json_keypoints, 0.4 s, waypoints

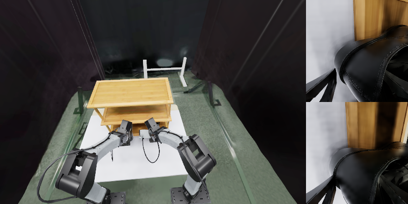R 364 -49 70, 52 10 -85, 85 1 53, 66. L 352 144 65, 49 8 -87, 87 0 49, 65. Camera -62 -30 854, 68 -4 -73, -7 -100 -1
{"right": {"points": [301.5, -61.2, 171.6, 327.7, -49.6, 47.5, 400.6, -49.0, 92.5]}, "left": {"points": [292.9, 134.1, 169.5, 388.9, 144.0, 86.4, 314.5, 143.7, 44.4]}}

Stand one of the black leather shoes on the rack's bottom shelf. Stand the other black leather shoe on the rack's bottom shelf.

{"right": {"points": [300.5, -59.6, 170.6, 324.4, -44.2, 46.4, 398.3, -43.1, 90.6]}, "left": {"points": [295.9, 137.6, 169.3, 394.2, 154.7, 90.0, 320.5, 154.9, 45.4]}}
